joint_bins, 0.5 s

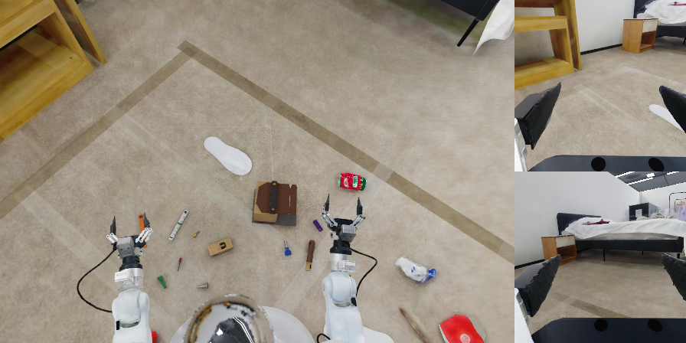R joints -84 73 37 113 19 15 7, 491 -339 470, 97 -12 22, -11 -99 -5, 95. L joints 91 -82 -48 -121 -13 3 0, 448 372 411, 98 18 -7, 18 -98 -4, 95. Camera 80 -30 1531, 43 -2 -90, -1 -100 2

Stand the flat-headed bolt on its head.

108 135 122 155 150 95 154 255 162 163 117 116 114 142 137 255
